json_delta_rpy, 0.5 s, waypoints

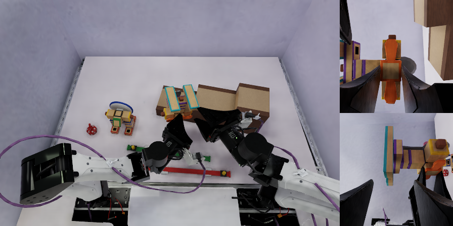R 214 -55 271, 87 50 3, -2 9 -100, 64. L 234 10 198, 79 -60 -9, -1 13 -99, 31. Camera -110 32 836, 51 2 -86, 1 -100 -2

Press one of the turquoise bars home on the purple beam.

{"right": {"position": {"x": 18.6, "y": 15.1, "z": 4.6}, "rotation": {"roll": 1.9, "pitch": 0.0, "yaw": 1.0}, "grip": 0.79}, "left": {"position": {"x": 0.1, "y": 0.2, "z": -0.3}, "rotation": {"roll": 0.2, "pitch": 0.0, "yaw": 0.0}, "grip": 0.00}}
